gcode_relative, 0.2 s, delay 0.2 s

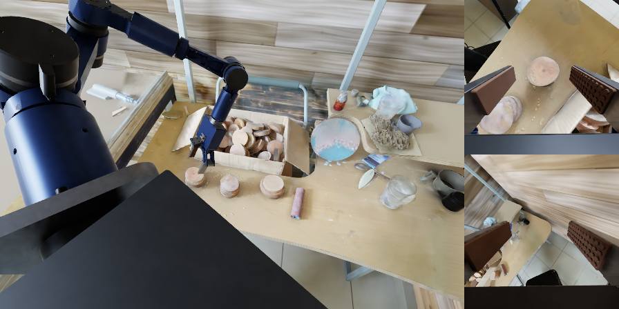R 325 -510 480, 77 -1 -64, -35 -85 -40, 75. L 271 446 106, -46 15 -87, 33 95 -1, 74. Base. Head 42 50. Camera 8 42 720, 48 43 -77, 67 -74 0

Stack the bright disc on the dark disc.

T2 G91 G1 X4.2 Y-1.8 Z18.7 A-0.1 B-0.3 C0.0 S75.2
